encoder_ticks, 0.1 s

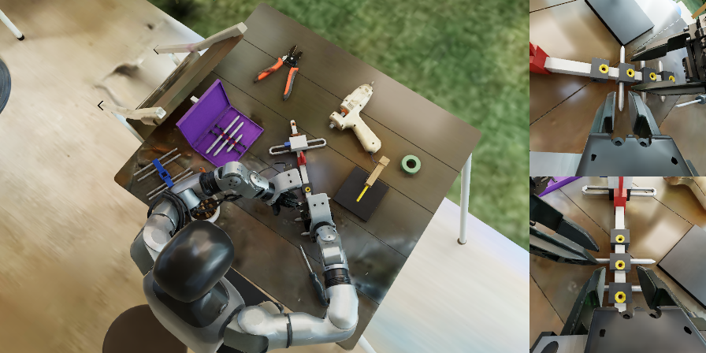R joints -75 -61 70 0 75 28 9, 346 -74 28, 46 54 -71, 75 -66 -1, 43. L joints -62 27 -28 6 -76 68 17, 332 -26 31, 37 -60 -71, -63 -72 28, 18. Camera 51 -151 1237, 23 19 -96, 61 -79 -1
1195,1357,2850,2050,2904,2370,2147,43,1341,2355,1726,2122,1189,2824,2239,18

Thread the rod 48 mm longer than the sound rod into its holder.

1178,1340,2835,2027,2927,2390,2143,44,1379,2401,1814,2046,1070,2893,2384,17
